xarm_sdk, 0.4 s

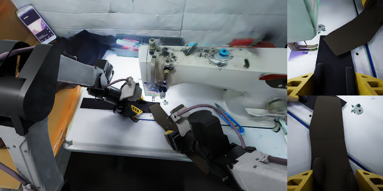R 250 -62 18, 55 43 -72, 62 -79 0, 47. L 336 71 13, -3 -84 -54, -100 3 2, 46. Camera 47 5 567, 51 9 -85, 9 -99 -4
right.set_servo_cartesian([250.1, -61.5, 18.3, 179.7, -44.0, 38.2])
right.set_gripper_position(425)
left.set_servo_cartesian([336.4, 70.6, 12.5, 178.0, -57.3, -89.8])
left.set_gripper_position(415)

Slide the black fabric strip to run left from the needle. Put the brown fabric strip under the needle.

right.set_servo_cartesian([250.0, -61.5, 18.5, 179.7, -44.0, 38.2])
right.set_gripper_position(396)
left.set_servo_cartesian([347.1, 71.9, 11.6, 177.8, -56.8, -89.7])
left.set_gripper_position(385)
